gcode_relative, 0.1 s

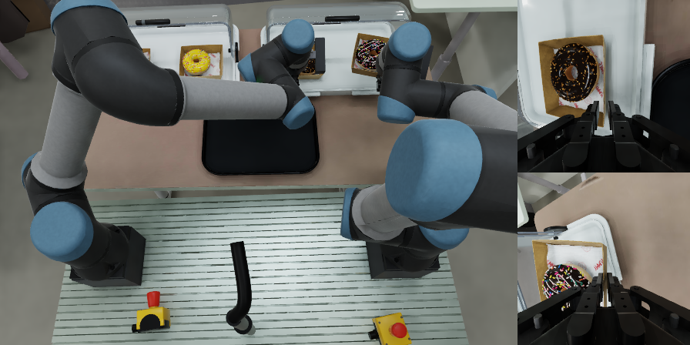R 434 -364 163, 44 -13 -89, -85 24 -46, 7. L 525 -133 73, 39 -4 -92, -92 1 -40, 14. Camera -225 -24 975, 42 1 -91, -2 -100 -2

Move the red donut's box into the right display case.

T1 G91 G1 X0.0 Y0.0 Z0.0 A0.0 B0.0 C0.0 S6.9
T2 G91 G1 X-7.1 Y10.8 Z9.8 A0.0 B0.0 C0.0 S13.7
